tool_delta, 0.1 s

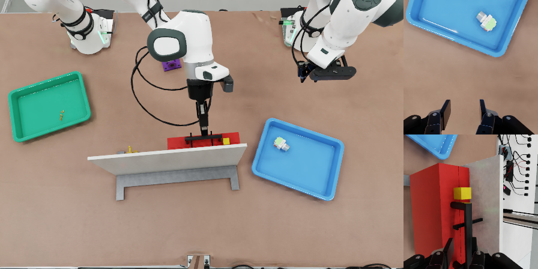R -4 786 292, 8 71 -70, 7 -70 -71, 29. L 372 797 489, 0 100 0, -100 0 -1, 45. Camera 1043, -1 94 33, 100 1 0

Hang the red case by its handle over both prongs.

R493502445500498501501 L500500500500500500499
